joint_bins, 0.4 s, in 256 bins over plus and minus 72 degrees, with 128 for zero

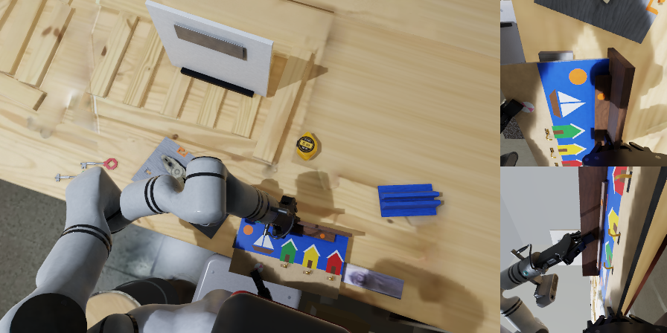R joints -47 123 -133 -46 -34 -79 88, 107 16 26, 73 69 1, 2 0 -100, 5. L joints -39 -109 113 112 126 89 -340, 246 -27 62, 6 -51 -86, 100 3 5, 9. Camera 173 51 794, 21 7 -97, 32 -95 0

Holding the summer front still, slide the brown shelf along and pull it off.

128 128 128 128 128 128 128 0 130 128 129 130 129 128 127 0
